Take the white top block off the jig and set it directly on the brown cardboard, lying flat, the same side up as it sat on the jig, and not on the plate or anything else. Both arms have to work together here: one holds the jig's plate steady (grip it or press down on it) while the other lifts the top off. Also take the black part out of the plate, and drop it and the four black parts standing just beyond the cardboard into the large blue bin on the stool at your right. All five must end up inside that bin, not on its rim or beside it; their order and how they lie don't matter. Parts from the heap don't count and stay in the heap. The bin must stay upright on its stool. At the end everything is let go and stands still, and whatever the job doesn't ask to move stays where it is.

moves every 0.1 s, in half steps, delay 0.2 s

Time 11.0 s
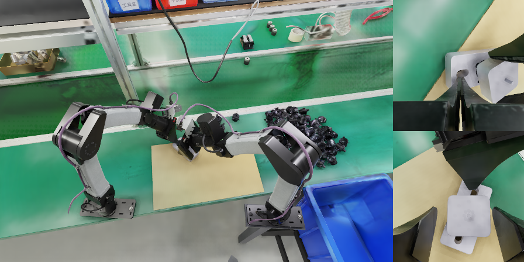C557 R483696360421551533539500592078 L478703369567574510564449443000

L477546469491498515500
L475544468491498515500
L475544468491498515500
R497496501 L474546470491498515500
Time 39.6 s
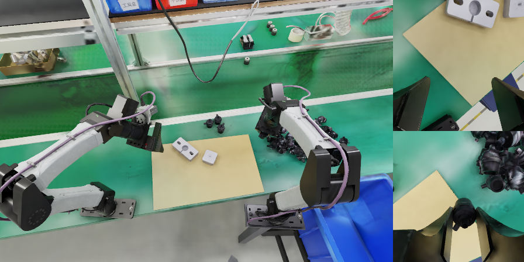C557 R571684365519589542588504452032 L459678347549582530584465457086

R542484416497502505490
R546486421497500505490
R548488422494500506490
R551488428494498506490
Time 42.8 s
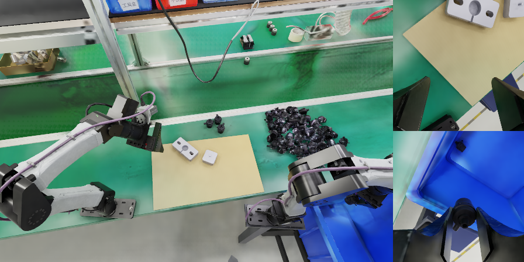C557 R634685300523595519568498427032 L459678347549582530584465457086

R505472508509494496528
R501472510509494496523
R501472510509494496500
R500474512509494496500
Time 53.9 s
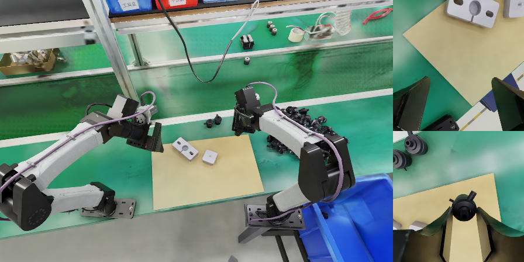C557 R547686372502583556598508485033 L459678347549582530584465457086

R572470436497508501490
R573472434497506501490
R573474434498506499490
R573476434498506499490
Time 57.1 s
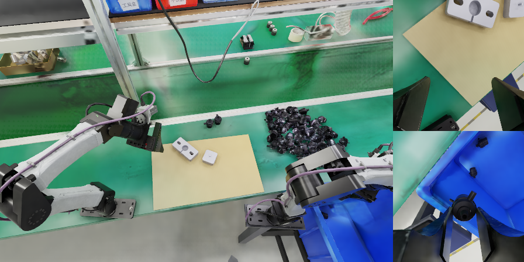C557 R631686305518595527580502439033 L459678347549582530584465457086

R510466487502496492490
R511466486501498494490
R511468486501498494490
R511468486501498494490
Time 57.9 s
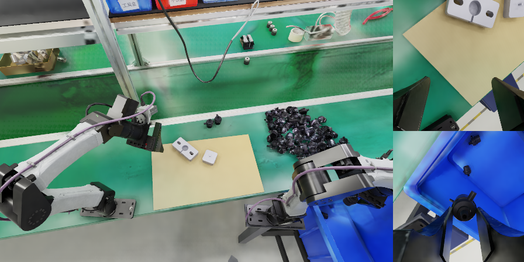C557 R635686301518595526579502439038 L459678347549582530584465457086

R499468497501498494500
R499468497501498494500
R499468497501498494500
R499470497501498494500
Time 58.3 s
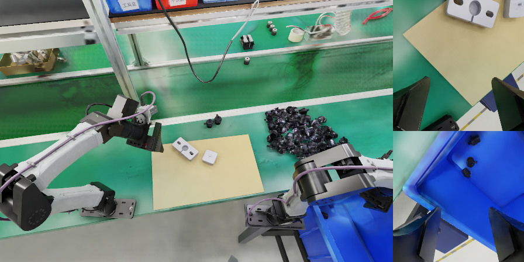C557 R635685301518595526579502439067 L459678347549582530584465457086

R498478499503498495500
R497484501
R499492502
hold
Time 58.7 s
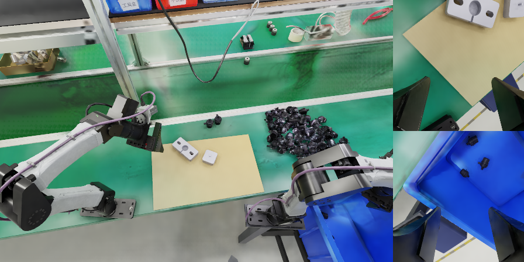C557 R635682300520594526579500439067 L459678347549582530584465457086

hold
hold
hold
R502500504499498497500
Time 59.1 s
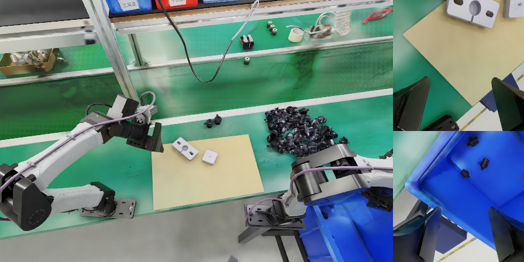C557 R634682301520594527580501440067 L459678347549582530584465457086

R505498515499492497500
R510498534501482498500
R514496558502470497500
R514498584502456497500
R509506604503446499500
R503510621503438499500
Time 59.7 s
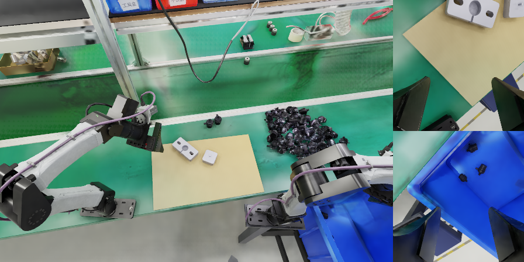C557 R636679308520593530587498450067 L459678347549582530584465457086

R494508640506430499500
R481508657507422497500
R465508671509416496500
R443512681509412496500
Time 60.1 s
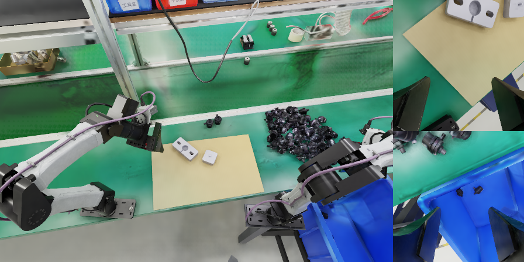C557 R635679329508592537599497484067 L459678347549582530584465457086

R420514688512408496500
R396516689512406496500
R370518685514404497500
R346520678515402498500
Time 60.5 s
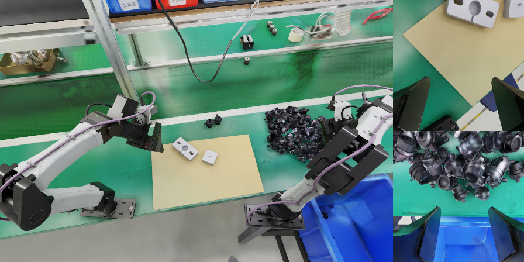C557 R622679358490590541594495533067 L459678347549582530584465457086

R323522666517402499500
R302524646517402499500
R286526627518404502500
R276528602517408503500
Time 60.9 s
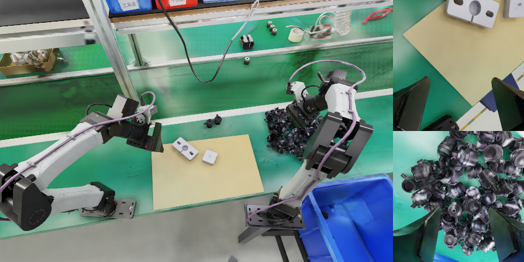C557 R594680385469588537563490577067 L459678347549582530584465457086

R271530578516412505500
R273532553516418505500
R282534531513422506500
R297534514512430507500
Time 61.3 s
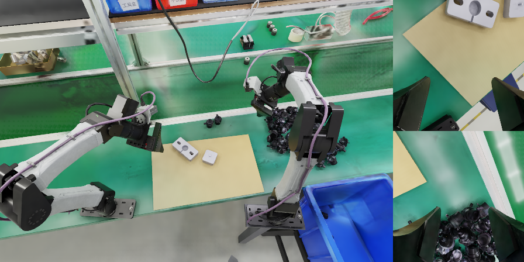C557 R557681397453585524519483597067 L459678347549582530584465457086

R316534502510438506500
R339534491507446507500
R366532486507456507500
R397530488506466506500
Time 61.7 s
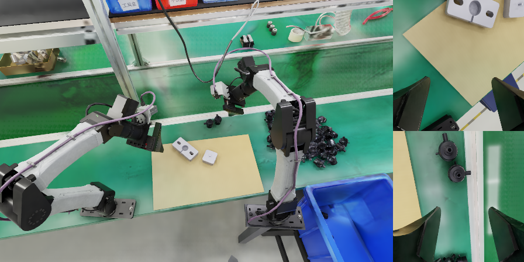C557 R526683397444583510485478596067 L459678347549582530584465457086

R431528493502476504500
R460526504501486503500
R478526505499494502500
R485528502
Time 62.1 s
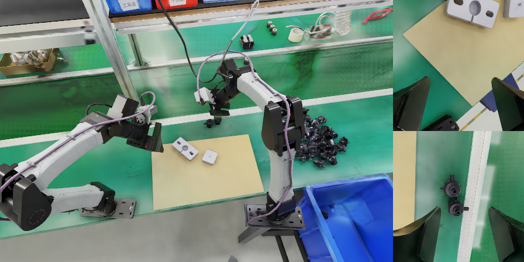C557 R515683395442581505472474592067 L459678347549582530584465457086

R486528501
R486528501
R486528501
R486526501
R488518500
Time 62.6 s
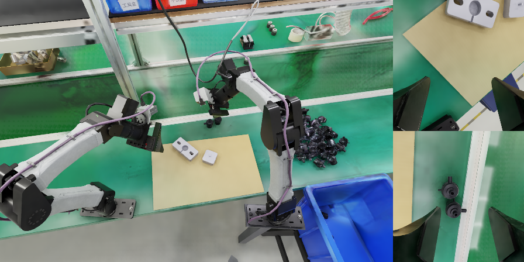C557 R514685395442581504471474592067 L459678347549582530584465457086

R494510499
R498504499
R501504498
R502504497
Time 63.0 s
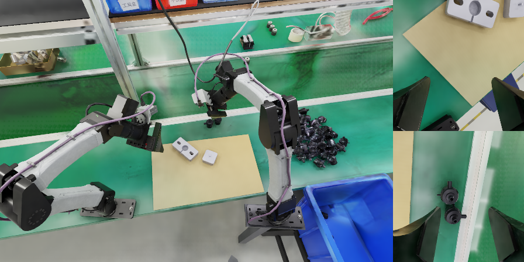C557 R512686396441581504470474592067 L459678347549582530584465457086

R503504495
R503504495
R503504495
R503504495
R502502497
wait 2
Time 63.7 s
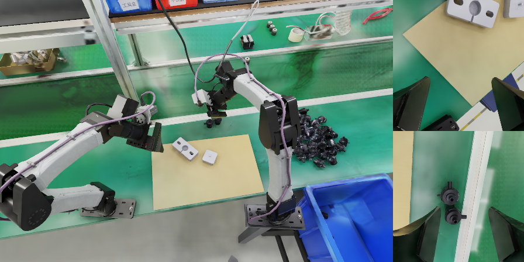C557 R512687396441581503470475592067 L459678347549582530584465457086

hold
R499520490490498501500
R498540480483498501500
R497562482479498499500
R500572484479500496500
R502564489483500497500
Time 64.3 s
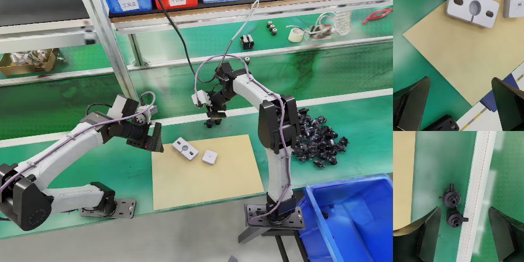C557 R512691395441580499470479593067 L459678347549582530584465457086

R502552492488500497500
R501540498492500498500
R500534500494500499500
R499530502494500499500
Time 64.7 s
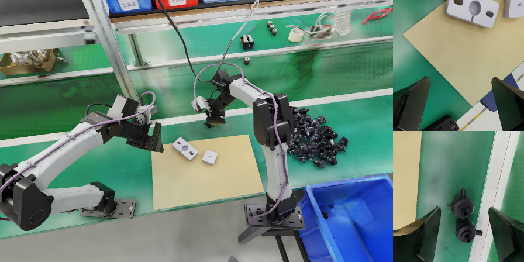C557 R512700393442581493469487594067 L459678347549582530584466457086

R499522502
R499518502
R498516503497500501500
R500514504
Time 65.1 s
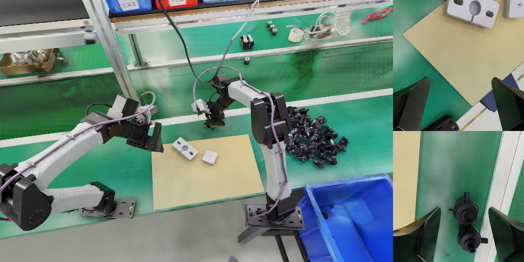C557 R512704393443582491469489595067 L459678347549582530584466457086

R499520502497500501460
R501520503498500499460
R501514503500500500460
R502512501498500499479
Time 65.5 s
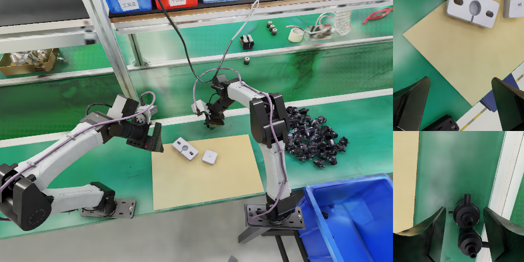C557 R512705393443582490469490595033 L459678347549582530584466457086

R502512501498500499479
R502512501498500499479
R502512501
R502512501
R502512501
R502512501
R501512498
R503484499502500501490
R501458498508500502490
R504414498516502505490
R506372499525502508490
R527362483524514507490
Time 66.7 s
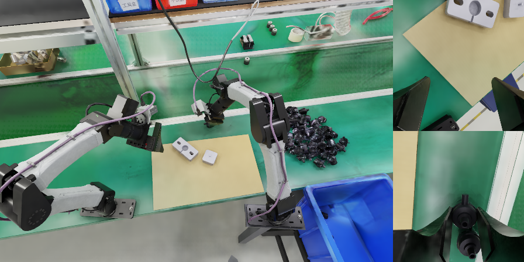C557 R512705393443582490469490595033 L459678347549582530584466457086

R546368474521524508490
R557400465513530506490
R568434466506536501490
R572452467504540500490
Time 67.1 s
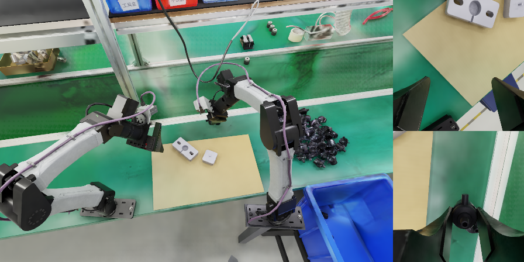C557 R516691386440580499475483595033 L459678347549582530584466457086

R571458468503540499490
R573452469506542499490
R574450471508542498490
R573454469507540497490
